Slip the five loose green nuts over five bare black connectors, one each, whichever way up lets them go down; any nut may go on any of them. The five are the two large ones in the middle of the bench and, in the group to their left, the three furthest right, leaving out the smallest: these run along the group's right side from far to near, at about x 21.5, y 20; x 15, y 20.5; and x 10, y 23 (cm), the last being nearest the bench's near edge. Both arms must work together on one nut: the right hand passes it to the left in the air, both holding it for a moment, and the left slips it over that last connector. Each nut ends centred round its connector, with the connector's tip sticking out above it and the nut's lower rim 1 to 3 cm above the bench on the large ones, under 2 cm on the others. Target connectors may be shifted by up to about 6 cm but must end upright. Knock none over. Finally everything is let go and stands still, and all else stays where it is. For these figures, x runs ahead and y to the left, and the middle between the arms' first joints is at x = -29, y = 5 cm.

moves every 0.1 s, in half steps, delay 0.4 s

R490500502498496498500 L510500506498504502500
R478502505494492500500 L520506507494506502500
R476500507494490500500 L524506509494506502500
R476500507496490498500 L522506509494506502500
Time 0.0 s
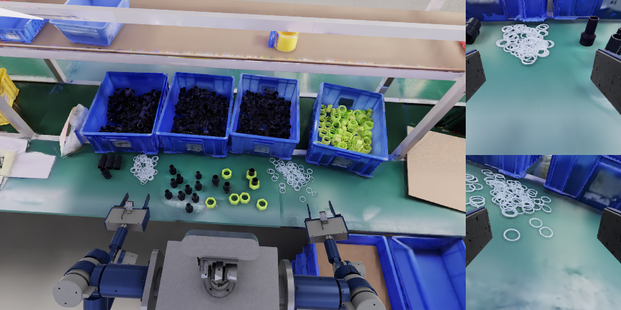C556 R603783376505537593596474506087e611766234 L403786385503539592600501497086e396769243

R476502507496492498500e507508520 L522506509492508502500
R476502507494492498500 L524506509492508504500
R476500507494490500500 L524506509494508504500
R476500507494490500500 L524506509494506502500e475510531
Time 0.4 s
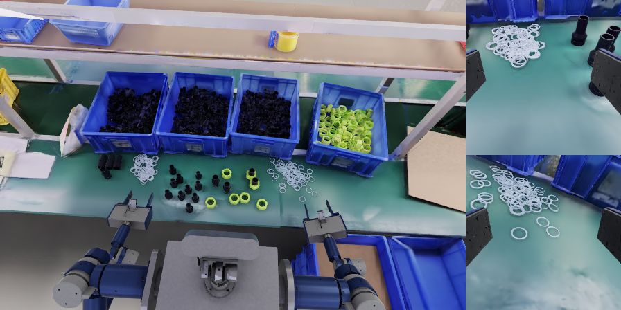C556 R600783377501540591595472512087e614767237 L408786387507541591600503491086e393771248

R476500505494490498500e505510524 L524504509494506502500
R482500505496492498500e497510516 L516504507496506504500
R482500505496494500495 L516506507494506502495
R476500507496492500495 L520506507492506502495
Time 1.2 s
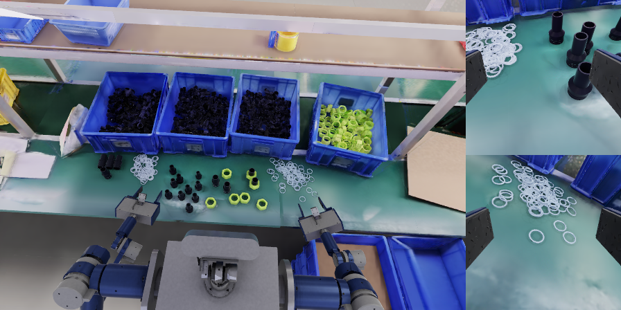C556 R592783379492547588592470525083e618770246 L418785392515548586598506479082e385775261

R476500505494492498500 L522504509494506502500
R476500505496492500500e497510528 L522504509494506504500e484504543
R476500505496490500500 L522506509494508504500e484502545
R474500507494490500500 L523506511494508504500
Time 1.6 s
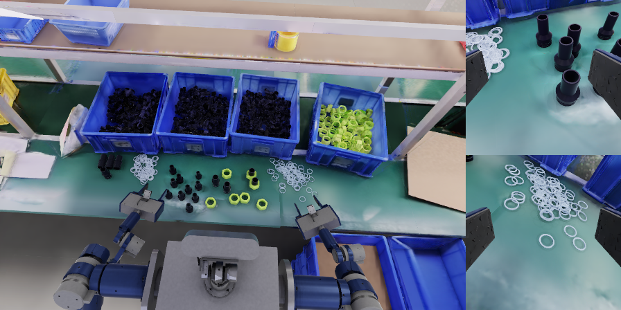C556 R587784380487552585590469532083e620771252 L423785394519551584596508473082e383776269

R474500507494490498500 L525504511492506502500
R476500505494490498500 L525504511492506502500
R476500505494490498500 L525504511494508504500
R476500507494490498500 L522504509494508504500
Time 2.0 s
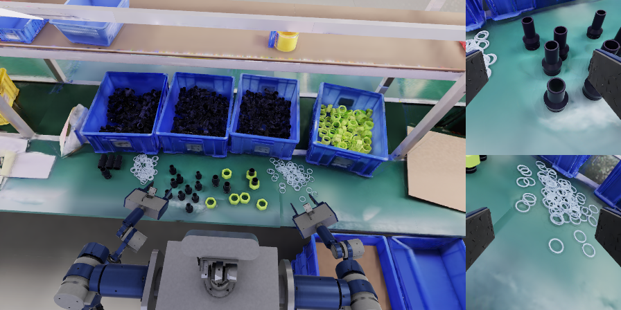C556 R583784381483555582587470539083e621773258 L429785396523554581594510467082e381777278

R476500507494492498495 L520504509494506502495
R476500505494492498495 L523504511494506502495
R474500505496490500500 L525504511494506504500
R474500505496490500500 L525504511494506504500
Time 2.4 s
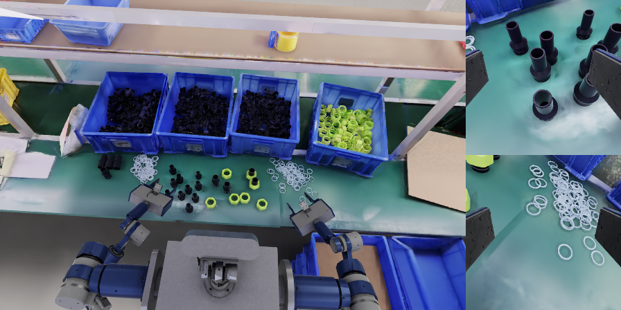C556 R579784382479559578584470545083e622773266 L434784399526558577591511460082e381777288

R476500505494490498500 L525504511494508502500e496492542
R476500505494490498500 L525504511494508502500e496492542
R476500505494490498500 L521504511494506504500
R476500505494490498500 L522502509494506502500
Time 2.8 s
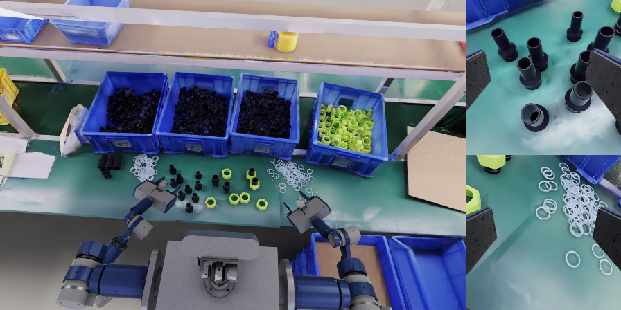C556 R574784383475562575580470551079e623774273 L440784401529561573589512455078e382777296

R476498505494490498500 L525502511494506502500
R474498505494490498500 L525504511494506504500
R474500505494490500500 L525504511494508504500
R474500505494490500500 L525504511494508502500
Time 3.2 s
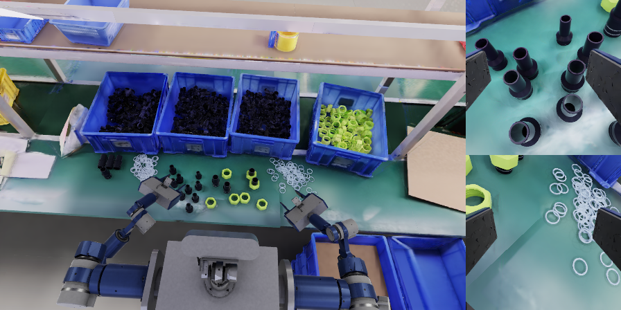C556 R570784384472566570576471558079e622774280 L445784403532564569585512449078e382775305

R474500505494490498500 L523502511494506502500
R476498505496490498500 L522502509494506504500
R476498505496490498495 L523502511494506504495
R476500505494490498495 L525504511494506502495
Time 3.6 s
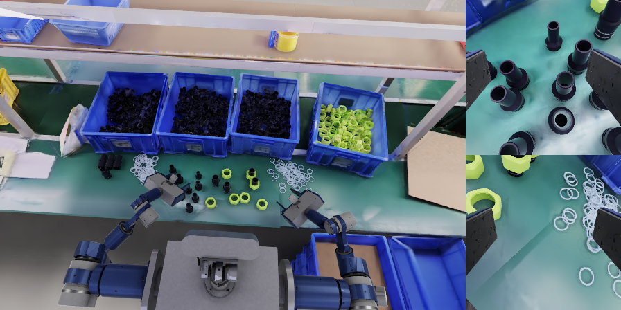C556 R566784385469569565572473564079e621774287 L450784406535567565582512443078e384773313

R474500505494490498500 L525504511494508502500
R474500505494490498500 L525502511492508504500
R476500503494490498500 L525502511492506504500
R476498503494490498500 L527502511494506502500
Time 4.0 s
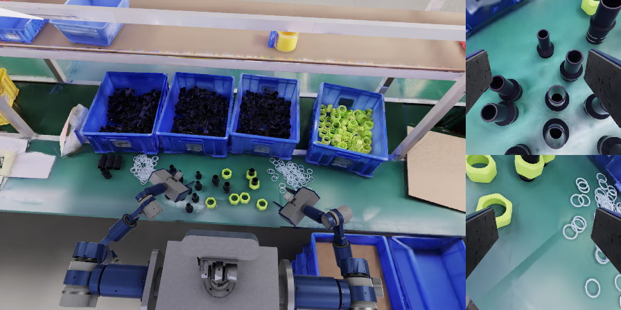C556 R561784386466572560567474569075e620773294 L456784408536570561578513439074e386771320

R476500505494492498500 L524502509494506502500
R476500505494492498495 L522502509494506502500
R474498503494490498495 L525502511494508502500
R474498503494490498500 L525504511494508504500
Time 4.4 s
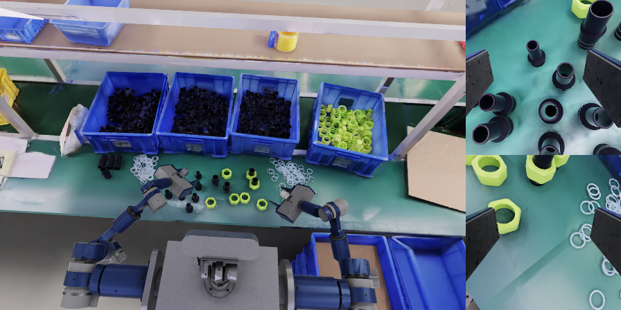C556 R557784387463575555562476575075e618772301 L461784410538574556574512433073e389768327

R474500503494490500500 L525502511494506504500
R476500505494490498500 L527502511494506502500
R476500505494490498500 L527502511494508502500
R476498503496490498500 L522502509494506504500
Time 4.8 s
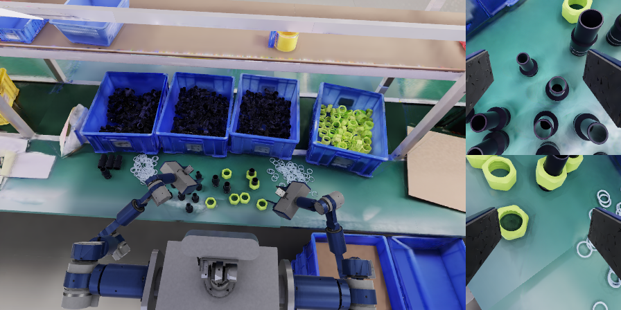C556 R552784388462578549557478579071e615770307 L466783413540577551569512429073e392765333

R476500503496490498500 L522502509494506504495
R476500503494490498500 L526502509494508502495
R476498503494490498500 L527502511494508502500
R474498503494490498500 L527502511492506504500
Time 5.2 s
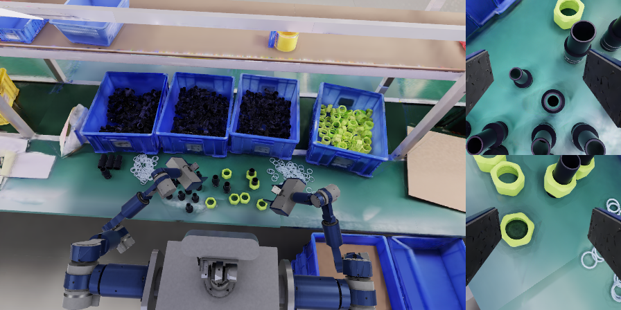C556 R548784389460581544552480583071e612768313 L471783415540579546565511424073e396761339

R474498503494490498500 L527500511494506504500
R476500503494490498500 L526500509494508502500
R478500503494490498500 L524502509494506502500
R476498503494490498495 L524502509494506502500
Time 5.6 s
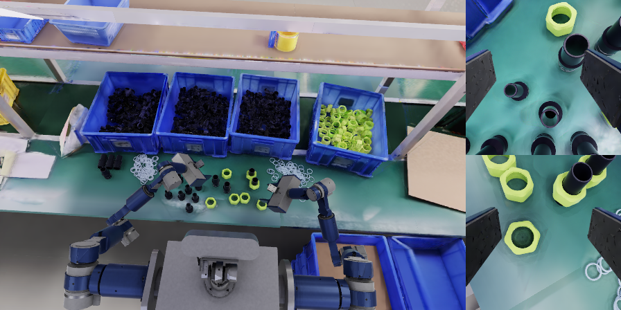C556 R544784390459583538546483587071e609766318 L477783417541582540559510420069e400756344

R474498503494490498495 L524502509494508504500
R476500503494490498500 L526502509494508504500
R476500503494490498500 L527502511494506502500
R476498503494490498500 L526502509492506502500
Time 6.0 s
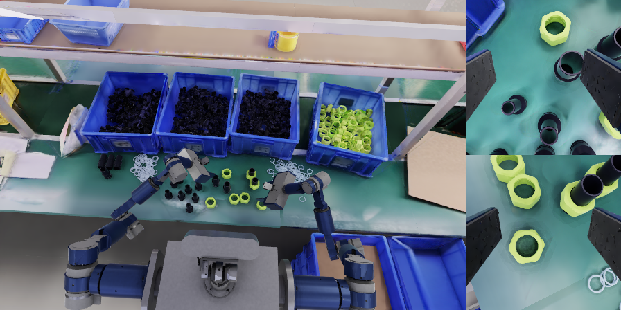C556 R540784391458585532540486590068e606763323 L482783419541584535554508416069e405752349

R476498503494490498500 L526500509492508504500
R476498503496490498500 L526500509494508502500
R478500503496490498500 L526502507494506502495
R478500503494492498500 L522506507494506504495
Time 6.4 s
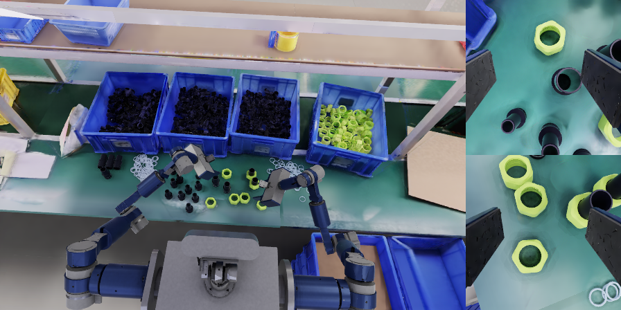C556 R535785392458587525534490593067e602761328 L487783422541587529549507413069e410746353

R480498503494492498500 L522506507496506502500
R482498503496492498500 L520506505496504502500
R484498501496492500500 L518506503494504502500
R484498501496494500500 L516504503494504502500
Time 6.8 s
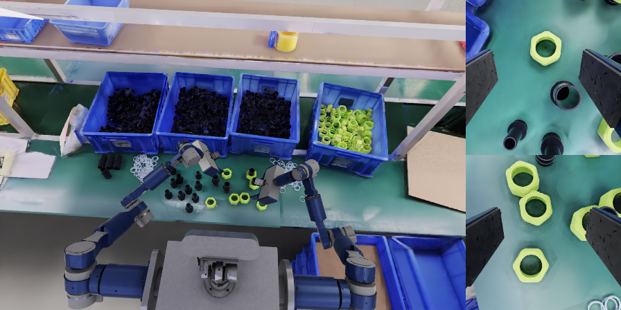C556 R531785392458589519528493596067e599758332 L492783424540589524543505410065e416740356

R486500503496494498500 L514504503
R486500501498494498500 L514506501496504502500
R488498501498496500500 L512506501
R490500500498496500500 L512504501496502502500
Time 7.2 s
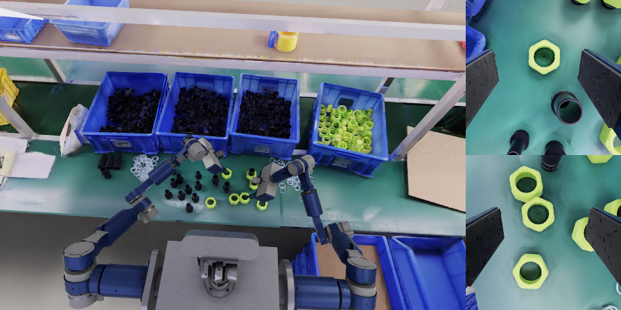C556 R529785393458590515524495597067e596755335 L496784426539590520540503408064e421735358

R490500500498496500500 L510504500
R494498500 L508504498
R494498500498496500500 L506508498498502500500
R492500498 L504510498
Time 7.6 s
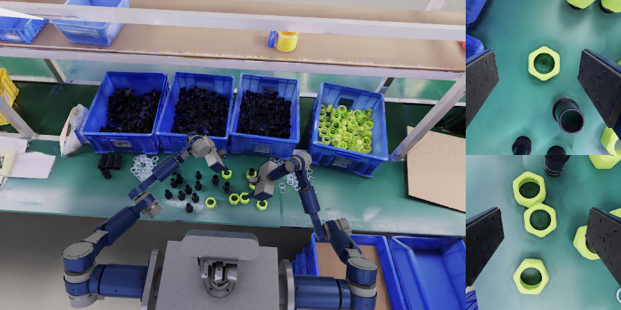C556 R526785394458590512521497598067e594753336 L498784427539590518537503407064e424731359

R490500498498496500500 L504510498
R490500500 L506512498496500502500
R490498500498496498500 L506512498
R492500500 L508510498498502500500
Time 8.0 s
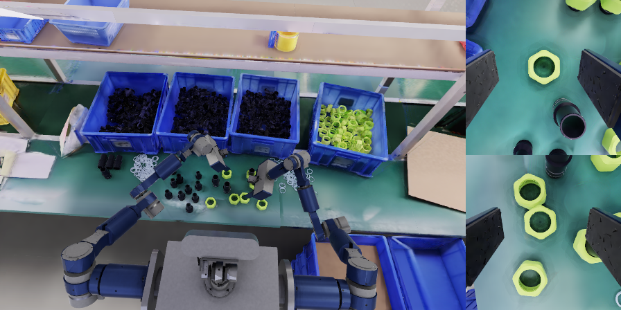C556 R525784394458590511520497598067e593752337 L499784428539590517536502407064e426729359

R490500500498496500500 L506512498
R490500500496496500500 L506512498496500502500
R490498500 L506512498
R494498500498496500500 L506508496498502500500
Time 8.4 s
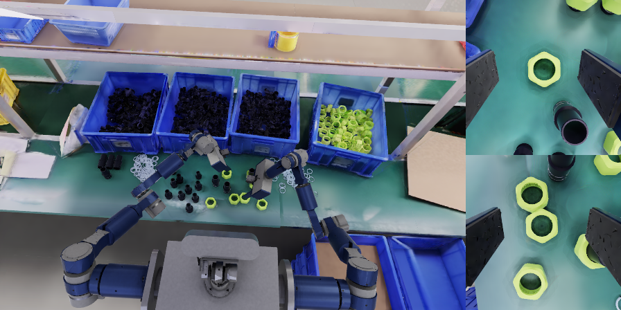C556 R524785394459591509518499598067e591751338 L500786428539591516535502406064e428727359

R496500498 L502506496
L500506496
L500506494
L502504494
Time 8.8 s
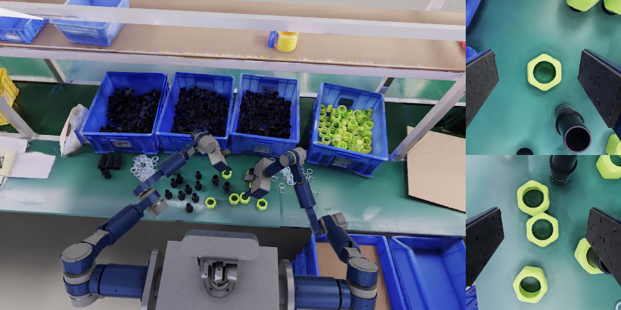C556 R523785394459591506516500599067e590750340 L501787429538591515534501406064e430725360

L502506496
L500504498
hold
hold
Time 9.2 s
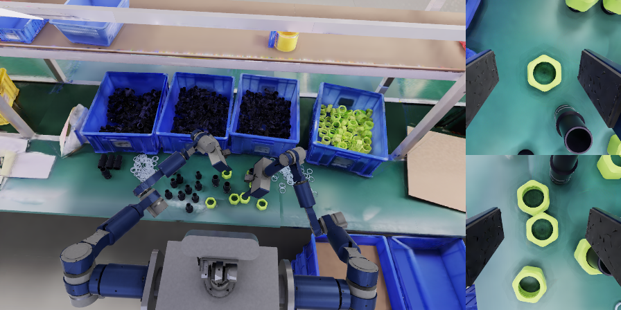C556 R523785394459591506515500599067e590749340 L502787429539591515533501406064e430725360

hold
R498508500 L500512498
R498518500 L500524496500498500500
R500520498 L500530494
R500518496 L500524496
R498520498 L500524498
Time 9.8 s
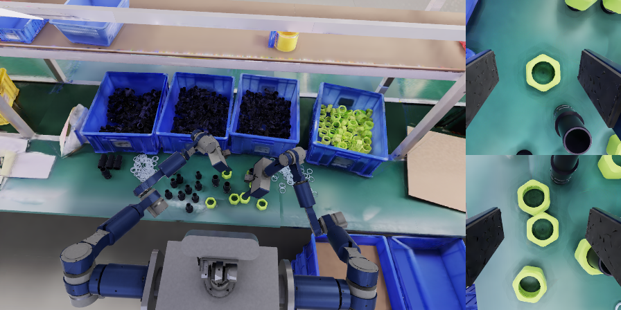C556 R523785395459591506515500599067e590749340 L502788428539591515534501406064e430726359

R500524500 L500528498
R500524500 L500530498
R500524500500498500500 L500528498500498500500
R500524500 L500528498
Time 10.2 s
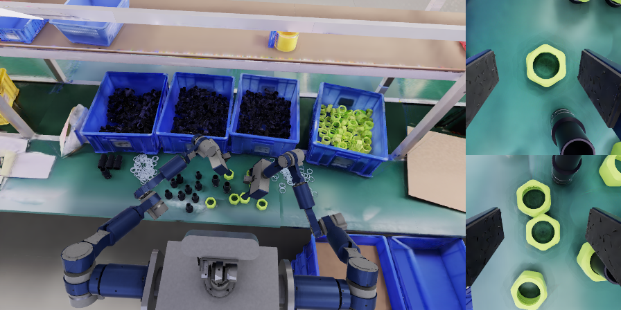C556 R522788394459591506515500599067e590751339 L502793428539591515535501406064e430729358

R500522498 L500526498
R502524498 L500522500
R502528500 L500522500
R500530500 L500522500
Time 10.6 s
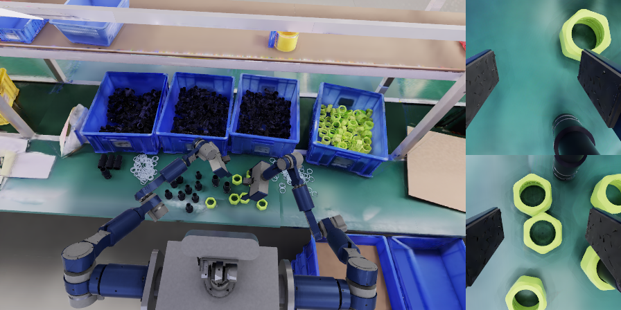C556 R521793394459591506514500599067e590753337 L502800427538591515536501407064e430731357

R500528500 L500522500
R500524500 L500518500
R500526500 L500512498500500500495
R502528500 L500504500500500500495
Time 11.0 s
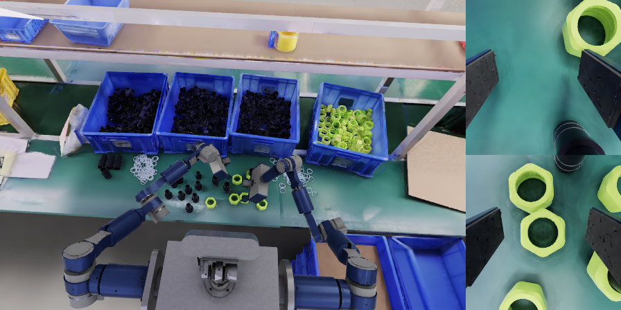C556 R521799394459591506514500599067e590755335 L502804427538591515536501407064e431732357

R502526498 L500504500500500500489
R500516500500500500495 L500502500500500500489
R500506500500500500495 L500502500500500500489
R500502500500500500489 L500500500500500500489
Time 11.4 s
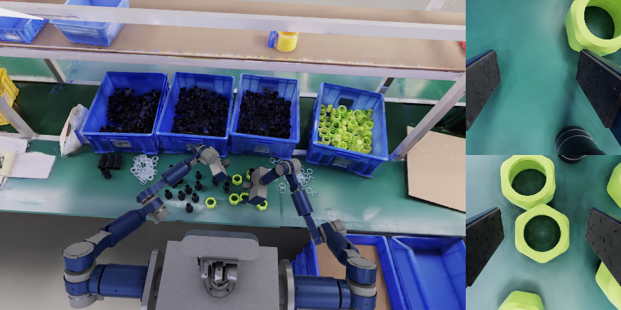C556 R521804394459591506514500599067e590756334 L502807427538591515536501407060e431732356

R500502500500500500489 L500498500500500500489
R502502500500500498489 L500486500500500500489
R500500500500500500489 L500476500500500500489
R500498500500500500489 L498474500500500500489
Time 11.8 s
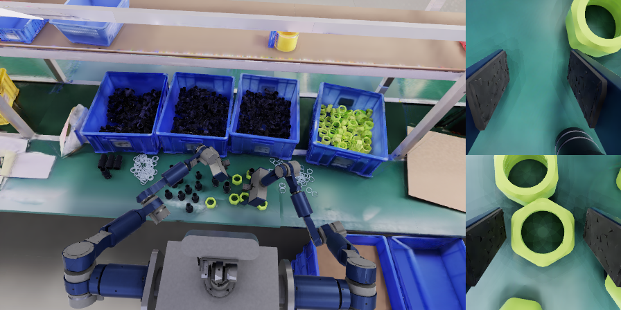C556 R522806394459591506514500599057e590757333 L502807427538591515536501407043e431732356

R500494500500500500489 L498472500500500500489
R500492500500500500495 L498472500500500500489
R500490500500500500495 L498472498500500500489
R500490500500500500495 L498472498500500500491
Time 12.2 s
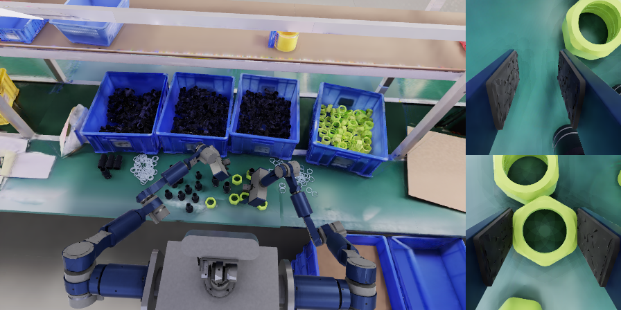C556 R522807394459591506513500599047e590757333 L502804427539591515535501406026e431732356

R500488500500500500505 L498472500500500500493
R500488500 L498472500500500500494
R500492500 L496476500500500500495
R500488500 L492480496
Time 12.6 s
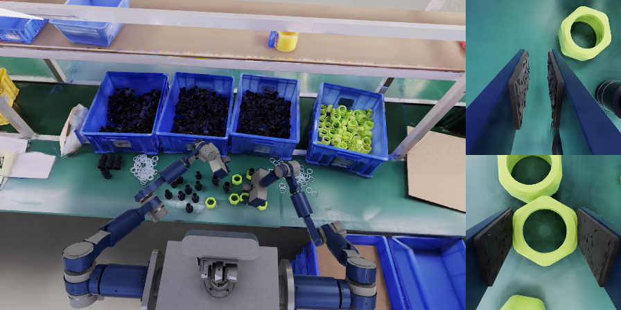C556 R522806393460591505513500599047e590757333 L502798427539591515535501406011e429732357

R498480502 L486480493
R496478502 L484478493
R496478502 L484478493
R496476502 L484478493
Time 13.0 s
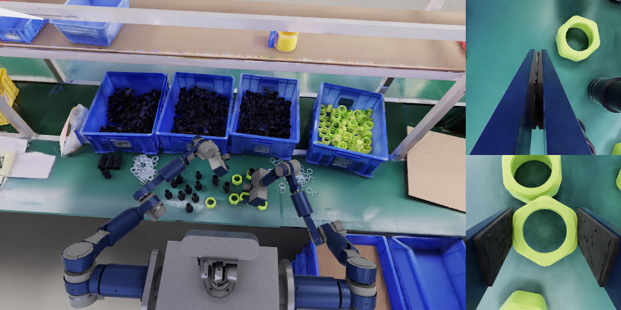C556 R522804393460591505513500599047e590756334 L501792426539591516535501406000e428731358

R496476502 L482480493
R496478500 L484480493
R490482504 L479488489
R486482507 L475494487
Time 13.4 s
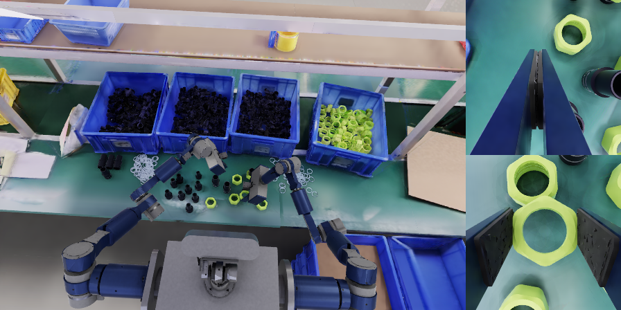C556 R522799394460591505513500599047e590754335 L498787425539591516535501406000e424733358

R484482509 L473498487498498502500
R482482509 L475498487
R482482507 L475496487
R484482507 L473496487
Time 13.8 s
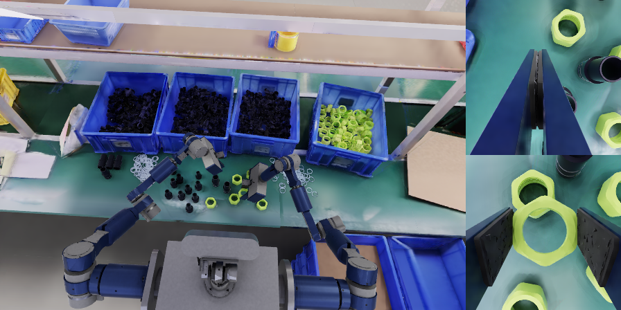C556 R519795394459591505513500599047e588752337 L493784423539591515535501406000e420735358

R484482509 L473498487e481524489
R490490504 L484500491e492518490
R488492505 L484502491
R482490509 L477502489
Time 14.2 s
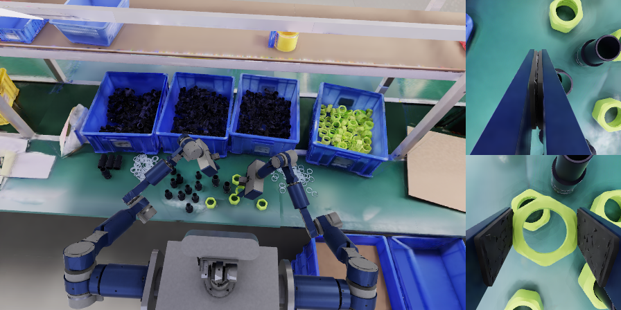C556 R516791396459591505513500599047e585750339 L488783420538591515536501407000e417738357

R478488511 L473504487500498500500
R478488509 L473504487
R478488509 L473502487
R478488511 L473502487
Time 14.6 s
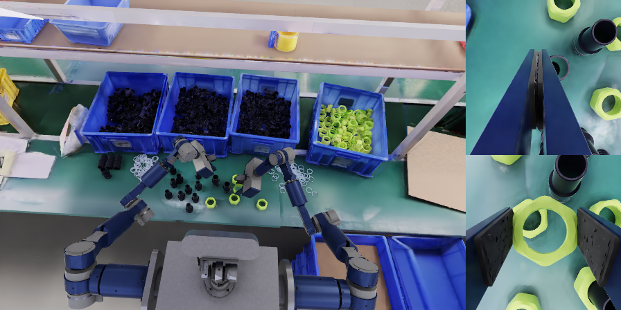C556 R513789397459591505513501599047e582747341 L484783418538591515536501407000e413741355

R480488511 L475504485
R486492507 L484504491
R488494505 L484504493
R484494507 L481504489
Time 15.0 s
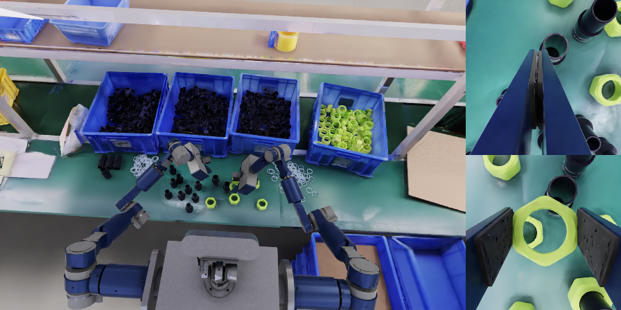C556 R509787400459591505513501599047e579744343 L479784415538591516536501407000e409744354

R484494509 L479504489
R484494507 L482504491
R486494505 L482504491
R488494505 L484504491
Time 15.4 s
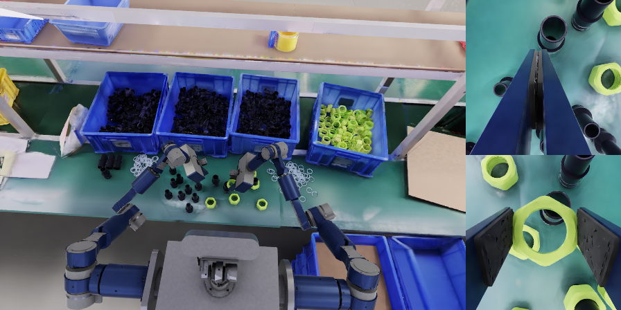C556 R506785401459591505513501599047e576741344 L475784413538591516537501407000e406747352

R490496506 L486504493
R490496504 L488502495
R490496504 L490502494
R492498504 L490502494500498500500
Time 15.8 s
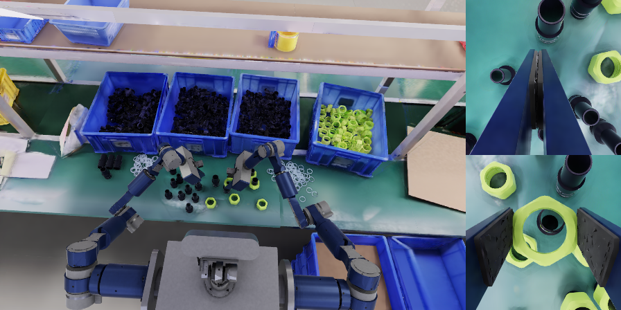C556 R503784402459591505513501599047e573739345 L472785411538591516536501407000e403748351

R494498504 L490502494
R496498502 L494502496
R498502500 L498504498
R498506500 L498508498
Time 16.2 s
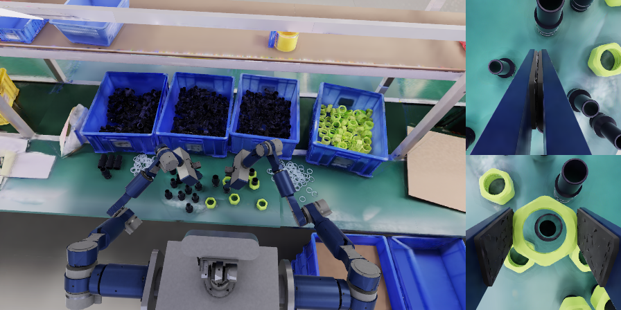C556 R501784403459591505513501599047e572737345 L469785409538591516537500407000e401750350

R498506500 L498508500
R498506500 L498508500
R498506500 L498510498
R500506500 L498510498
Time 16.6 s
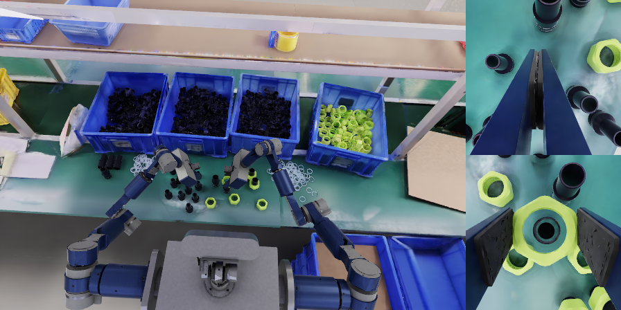C556 R500784404459591505513500599047e571736346 L468786409538591515537500407000e400751349

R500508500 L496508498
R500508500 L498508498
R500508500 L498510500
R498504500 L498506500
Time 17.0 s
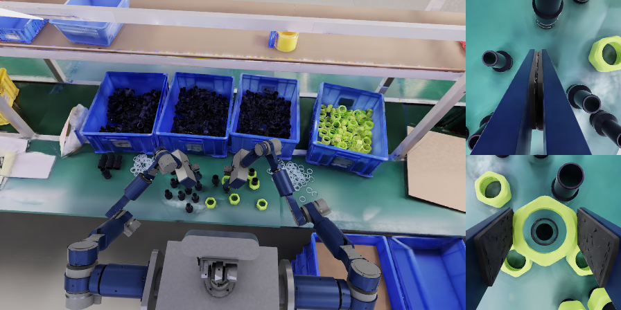C556 R500784405459591506513500599047e571736345 L468788409538591515538500407000e399751348

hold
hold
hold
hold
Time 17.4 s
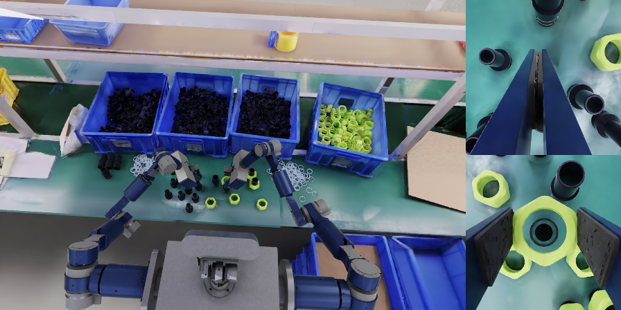C556 R500786405459591506513500599047e571737345 L468790408538591515538500407000e399752348

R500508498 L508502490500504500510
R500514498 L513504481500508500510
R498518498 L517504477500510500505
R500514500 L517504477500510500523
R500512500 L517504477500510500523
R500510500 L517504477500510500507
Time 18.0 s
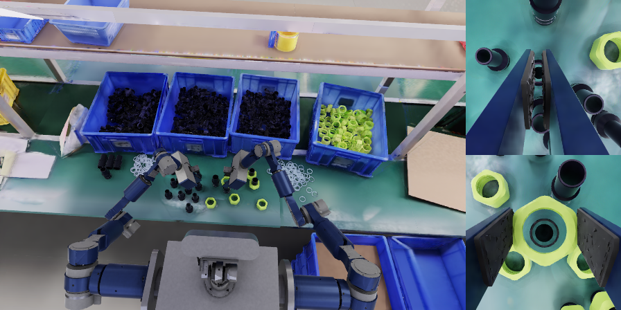C556 R500787405459591506513500599047e571737345 L469790407538591515535500406010e399753347

R502510500 L517504477500510500500
R502508500 L517504475500510500500
R502508500 L519504475500510500500
R500508500 L515504481500510500500
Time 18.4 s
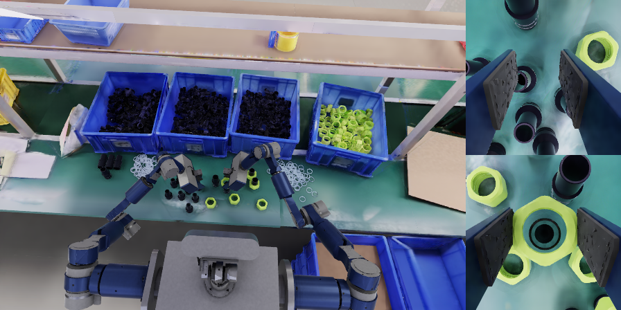C556 R500790405459591506513500599047e571739344 L472791402539591512528501404032e400754346

R500504500 L515506481500510500523
L515508479500508500523
L515508479500508500507
L513506483500508500500
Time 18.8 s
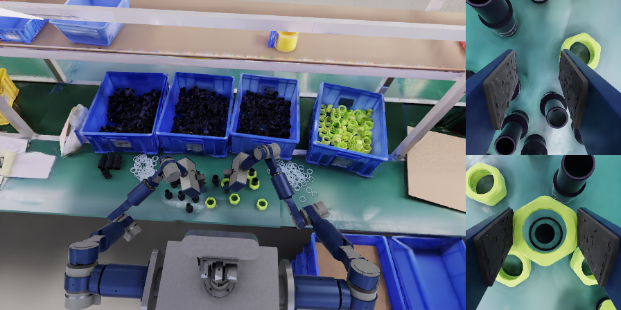C556 R500791405459591506513500599047e571739344 L476792398540591509521501402032e401755346

L511506485500508500500
L509506486500506500500
L509506486500504498500
L509504488500504500500
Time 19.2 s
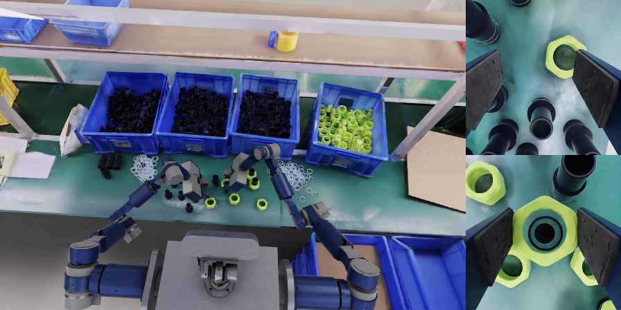C556 R500791405459591506513500599047e571739344 L478793393540591507515501401055e402756345

L508504490500506500500
L508504492
L506504492500504500500
L504502494
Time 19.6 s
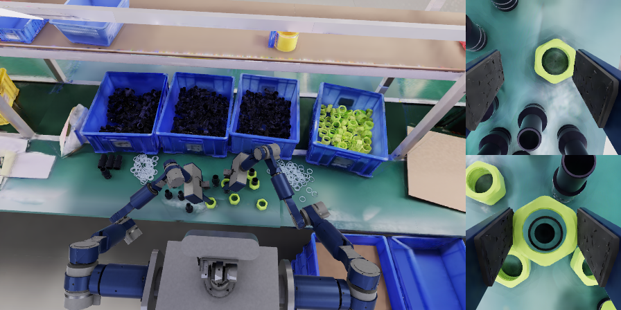C556 R500791404459591506513500599047e571739344 L481795390540591505511501401055e402756344

L504502496500502500506
L504506498500500500506
L504508496
L502506496500502500500
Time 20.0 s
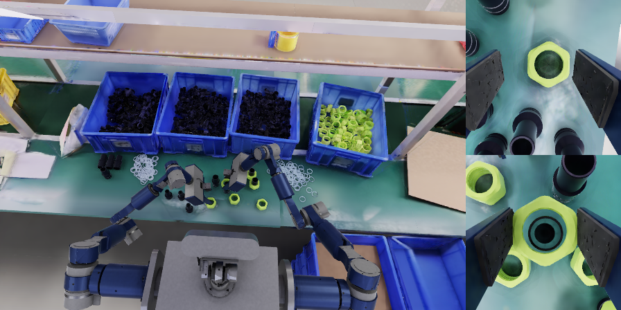C556 R500791404459591506513500599047e571739344 L481795389540591504508501400055e403757344

L504506496
L504506496
L504508496500502500500
L504508496
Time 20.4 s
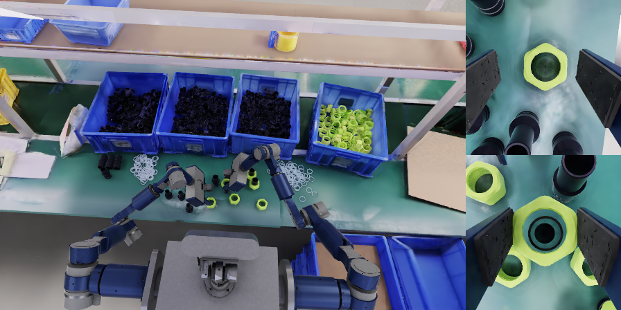C556 R500791404459591506513500599047e571739344 L482796388541591504507501400061e403757344

L502508496500502500500
L502508496
L502504498
hold
